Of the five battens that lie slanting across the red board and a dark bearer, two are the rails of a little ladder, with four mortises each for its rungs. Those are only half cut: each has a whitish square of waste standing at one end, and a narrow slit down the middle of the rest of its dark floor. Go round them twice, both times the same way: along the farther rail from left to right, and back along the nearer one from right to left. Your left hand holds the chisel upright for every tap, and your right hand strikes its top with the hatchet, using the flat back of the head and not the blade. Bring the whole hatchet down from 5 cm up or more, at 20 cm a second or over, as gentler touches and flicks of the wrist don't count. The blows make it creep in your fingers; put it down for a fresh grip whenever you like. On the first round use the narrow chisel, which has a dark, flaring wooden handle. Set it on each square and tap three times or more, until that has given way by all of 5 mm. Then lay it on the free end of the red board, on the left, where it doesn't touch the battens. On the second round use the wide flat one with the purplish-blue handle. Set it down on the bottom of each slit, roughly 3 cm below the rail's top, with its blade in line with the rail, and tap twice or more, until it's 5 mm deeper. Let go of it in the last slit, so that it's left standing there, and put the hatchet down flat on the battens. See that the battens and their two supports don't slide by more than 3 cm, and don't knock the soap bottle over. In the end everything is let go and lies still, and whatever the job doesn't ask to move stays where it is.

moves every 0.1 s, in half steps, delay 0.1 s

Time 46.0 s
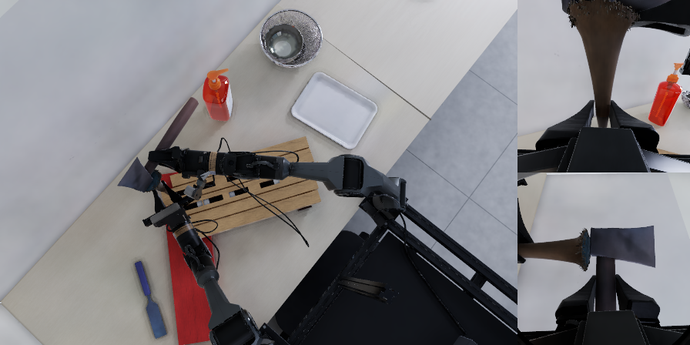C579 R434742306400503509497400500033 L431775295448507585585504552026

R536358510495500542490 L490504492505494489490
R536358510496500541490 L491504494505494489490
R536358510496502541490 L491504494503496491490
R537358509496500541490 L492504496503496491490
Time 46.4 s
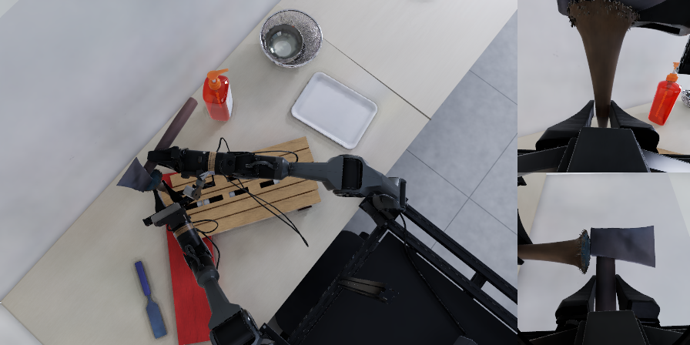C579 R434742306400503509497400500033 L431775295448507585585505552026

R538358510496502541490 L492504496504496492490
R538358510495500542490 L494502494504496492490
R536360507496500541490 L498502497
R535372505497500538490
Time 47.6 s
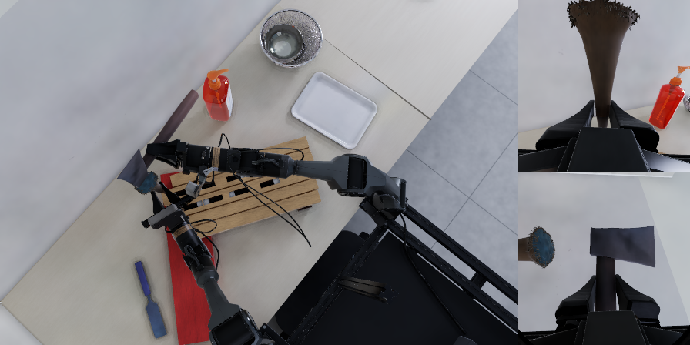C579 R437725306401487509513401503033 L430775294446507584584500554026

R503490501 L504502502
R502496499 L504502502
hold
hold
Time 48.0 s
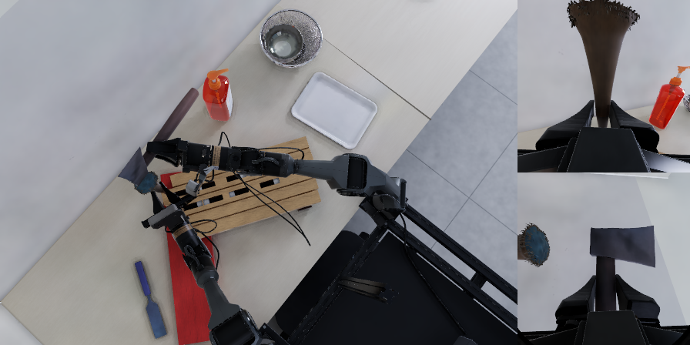C579 R437724307402485509515401502033 L430775294446507584584500554026

hold
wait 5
R494532499499500491490
R486604500497500478490
R483672499496500462490
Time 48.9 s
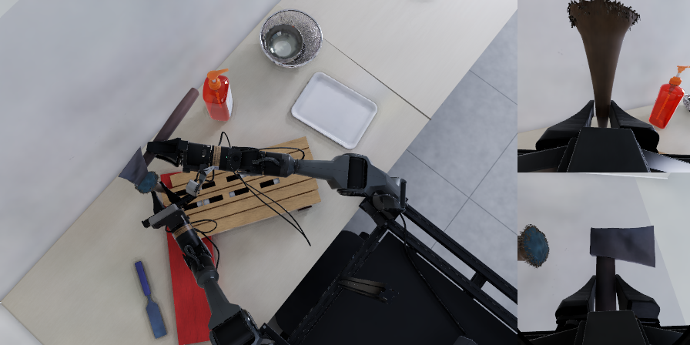C579 R437724306401486509515401502033 L430775294446507584584501554026

R482688498497500459490
R484646498498500468490
R491584497498500482490
R492552496501500487490
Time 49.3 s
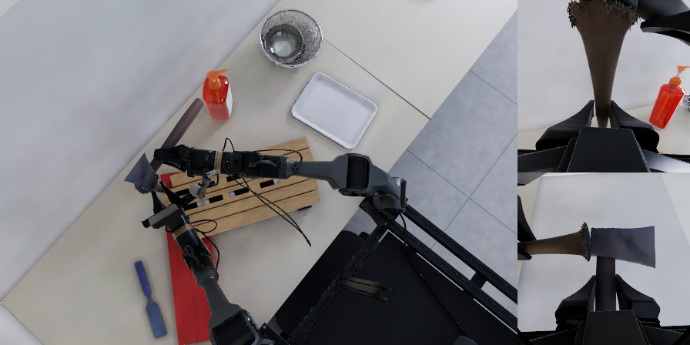C579 R437742307400499509502400505033 L430775294446507584584500554026

R492552496503500486490
R492552496503500486490
R492552496503500486490
R493550497501500487490
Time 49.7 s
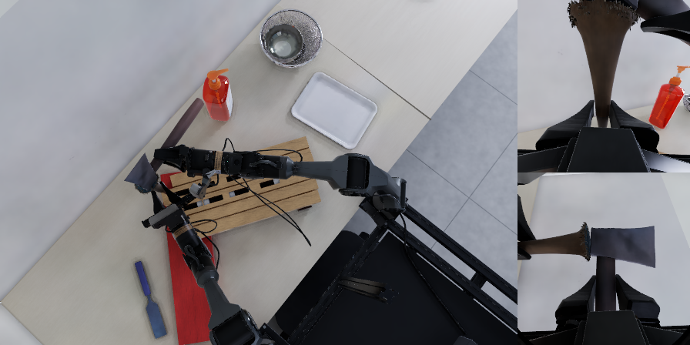C579 R437742307400498510502400505033 L430775294446507584584500554026

R493548497501500487490
R493544497502500489490
R493542497502500489490
R493540497502500489490
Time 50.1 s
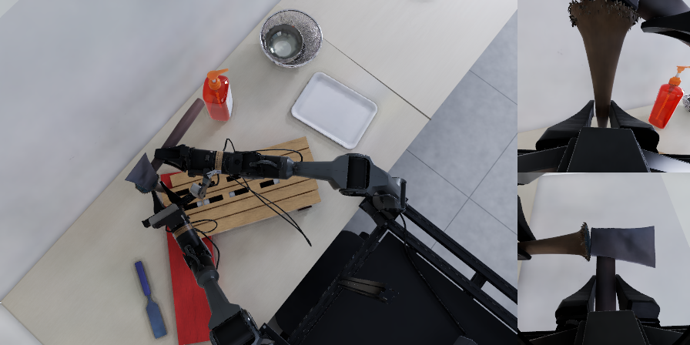C579 R438742307401498510503400506033 L430775294446507584584500554026

R493538497502498489490
R493536497502498489490
R493534497501500490490
R494532499503500491490
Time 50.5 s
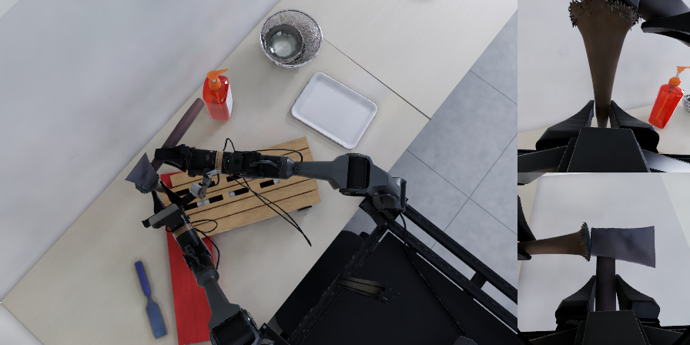C579 R438743307400498510503400506033 L430775294446507584584500554026

R493532497503500491490
R494530499502500492490
R496528498502500492490
R496528498502500492490
R496526498502500492490
R496524498502500492490
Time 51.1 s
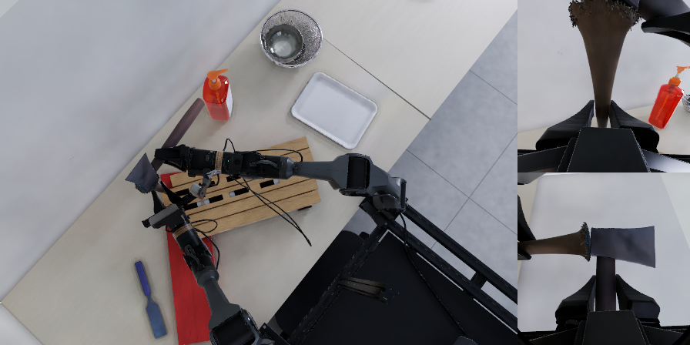C579 R438742307401498510503400505033 L430775294446507584584500554026

R496524498502500492490
R496522498501500494490
R497520499
R497518499
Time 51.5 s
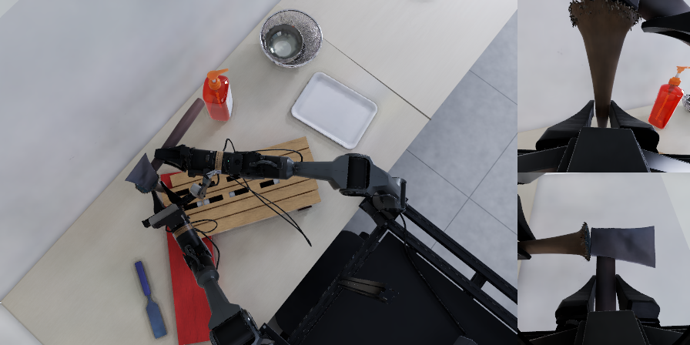C579 R438742307401498510503400505033 L430775294446507584584500554026

R497518499
R497516499
R497516499
R497516499
R497514499
R497514499
R497512499
R499512498
R497512499
R497512499
R499510498
R499510498
R499510498
R499510498
R499508498
R500508500
R500480500502500503490
R500452500501500509490
R503408501503500519490
R507364500503500529490
R516342502503500537490
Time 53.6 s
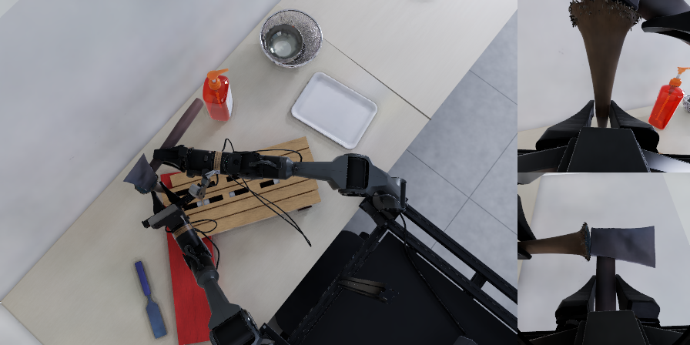C579 R437742306400500510500400504033 L430775294445507583584498555026

R521350505501500538490 L504500502
R527356508500500539490 L508500504496504505490
R528358510495500539490 L508500504496504505490
R528360510493500541490 L508500504496504505490
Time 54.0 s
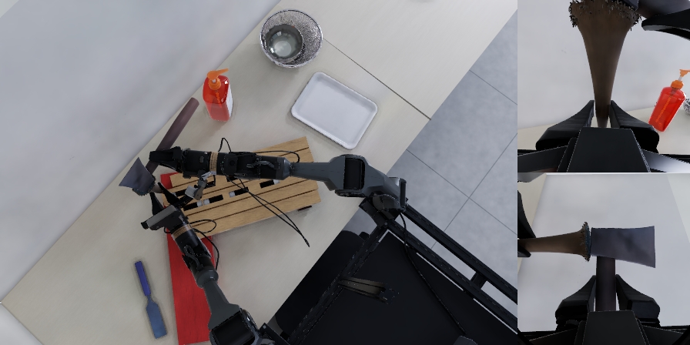C579 R435741305400502509498400500033 L429775293445507583583496556026

R529360512493500541490 L508500504496504505490
R531360510492500542490 L505500504496504505490
R534338508494500545490 L507500503496504505490
R534344504493500543490 L504500502
